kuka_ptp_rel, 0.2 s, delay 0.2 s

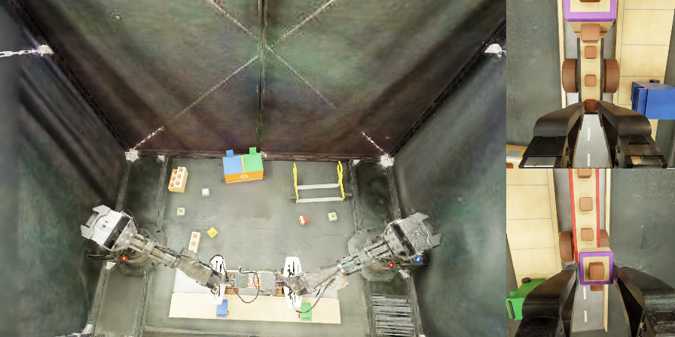R joints 23 1 19 -13 60 28, -119 -99 129, 11 24 -97, 99 1 12, 31. L joints -22 3 27 5 49 -26, -125 123 73, 1 -18 -98, -100 -1 -1, 13. Camera -224 7 1240, 44 1 -90, 3 -100 0

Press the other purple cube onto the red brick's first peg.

R: PTP_REL {A1 0.94, A2 -0.43, A3 0.70, A4 -0.06, A5 0.05, A6 1.06}
R: GRIP(0.0)
L: PTP_REL {A1 0.24, A2 0.11, A3 0.23, A4 0.19, A5 0.29, A6 -0.02}
L: GRIP(0.0)
